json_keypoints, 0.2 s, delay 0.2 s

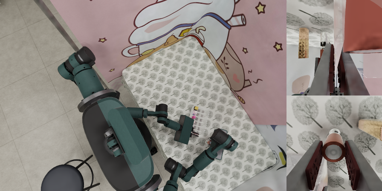R 429 -253 88, 3 -2 -100, -73 -69 -1, 22. L 383 -174 74, 58 -62 -53, 73 68 0, 2. Camera 102 -17 1160, 10 19 -98, 88 -48 0
{"right": {"points": [425.5, -251.2, 207.5, 444.1, -239.1, 87.8, 413.8, -267.7, 87.4]}, "left": {"points": [314.0, -100.3, 137.8, 391.4, -166.8, 73.7, 375.2, -182.0, 73.7]}}

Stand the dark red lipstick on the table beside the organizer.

{"right": {"points": [425.9, -250.2, 188.7, 442.4, -241.7, 68.9, 417.1, -265.5, 68.7]}, "left": {"points": [314.9, -98.9, 135.9, 391.4, -165.5, 71.0, 376.9, -179.3, 71.1]}}
